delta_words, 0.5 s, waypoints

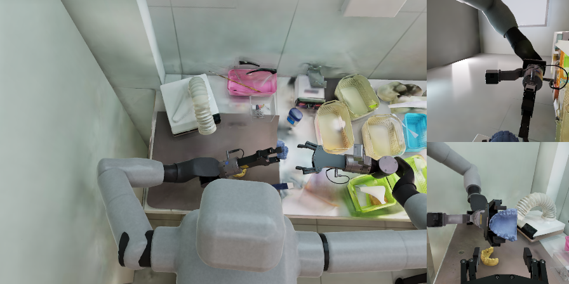R 277 1010 325, -99 3 15, 15 -6 99, 66. L 203 994 331, 91 -39 15, 40 92 -3, 55. Camera 1202, -1 94 35, 100 1 0

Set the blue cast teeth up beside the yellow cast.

R left 5 up 17 away 4 cw 1 tipleft 7 open 4 L right 0 tipaway 0 close 40
